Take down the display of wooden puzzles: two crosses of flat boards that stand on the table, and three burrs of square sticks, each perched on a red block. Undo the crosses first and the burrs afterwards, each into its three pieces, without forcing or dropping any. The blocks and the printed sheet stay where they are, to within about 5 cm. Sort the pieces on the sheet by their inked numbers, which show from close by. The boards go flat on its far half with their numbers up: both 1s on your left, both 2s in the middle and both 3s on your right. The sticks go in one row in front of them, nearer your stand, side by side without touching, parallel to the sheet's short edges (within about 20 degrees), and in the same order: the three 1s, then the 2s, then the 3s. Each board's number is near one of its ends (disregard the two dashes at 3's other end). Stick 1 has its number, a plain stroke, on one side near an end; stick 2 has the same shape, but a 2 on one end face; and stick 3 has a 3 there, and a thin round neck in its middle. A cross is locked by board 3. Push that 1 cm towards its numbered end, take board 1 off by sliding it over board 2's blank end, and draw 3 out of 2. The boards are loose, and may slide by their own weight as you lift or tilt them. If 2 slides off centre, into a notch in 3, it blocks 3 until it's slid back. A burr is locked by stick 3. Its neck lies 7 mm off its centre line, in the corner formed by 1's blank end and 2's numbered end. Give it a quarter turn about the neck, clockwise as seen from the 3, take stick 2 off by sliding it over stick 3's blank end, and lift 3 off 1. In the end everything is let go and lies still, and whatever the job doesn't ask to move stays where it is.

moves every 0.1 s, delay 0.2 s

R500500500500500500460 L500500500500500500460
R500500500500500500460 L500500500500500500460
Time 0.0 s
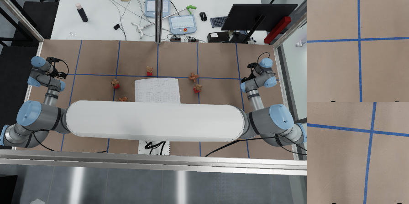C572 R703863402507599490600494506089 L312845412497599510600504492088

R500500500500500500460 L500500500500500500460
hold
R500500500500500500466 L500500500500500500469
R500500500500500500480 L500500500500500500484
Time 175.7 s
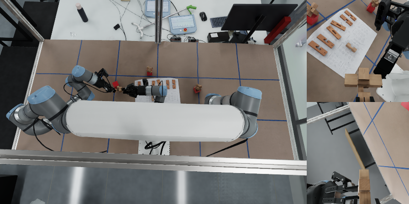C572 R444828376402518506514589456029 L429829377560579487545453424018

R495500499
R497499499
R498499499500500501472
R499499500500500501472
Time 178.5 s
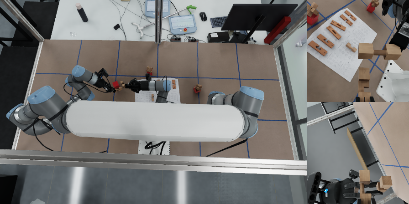C572 R450816381402517505513589457017 L429829377560579487545453424018

hold
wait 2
R502503501500501499490
R504513504501503496490
R507529508503506491490
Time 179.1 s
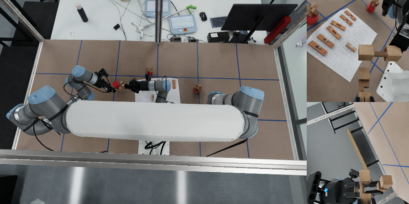C572 R450816381402517505513589457017 L429829377560579487545453424018

R513549512506509485490
R520569515510512479490
R531588517514513472490
R545604517517514465490
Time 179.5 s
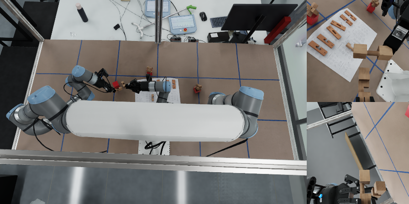C572 R451822382403523510517589458017 L429829377560579487545453424018

R561616516520512458490
R552592512516509466490
R566595509518507462490
R580596506520504458490
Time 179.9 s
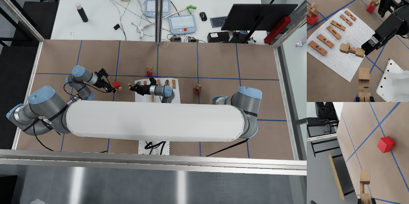C572 R460844386414546524536586465017 L429829377560579487545453424018

R598601504523501451490
R582580502518500460490
R593576500519497456490
R602569498519494454490
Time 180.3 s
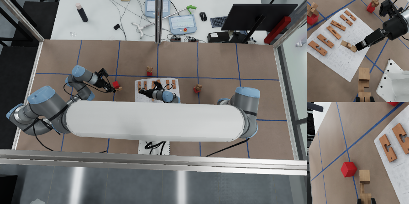C572 R478867387435567536563574475017 L429829377560579487545453424018

R612565497520491450490
R591549497516492460490
R591541496515491460490
R587532496513490462490
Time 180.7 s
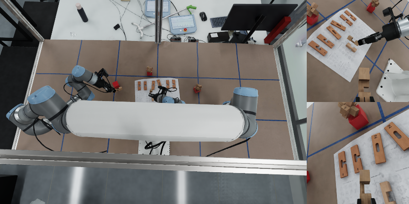C572 R501885386462581545587548487017 L429829377560579487545453424018

R584526495512489464490
R575519496510490468490
R558513497508491475490
R539508498505494483490
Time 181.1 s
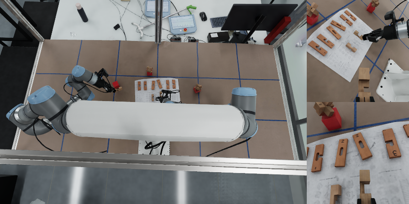C572 R522893385486584552598518497017 L429829377560579487545453424018

R523504499503496490490
R512502499501498494490
R506501499501499497490
R503501499
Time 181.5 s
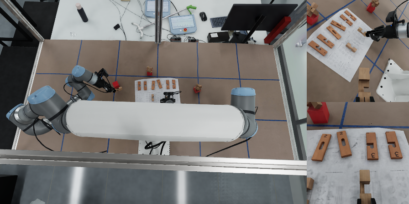C572 R533896384496584555600502504017 L429829377560579487545453424018

R502501500
hold
hold
L501502501500499500490
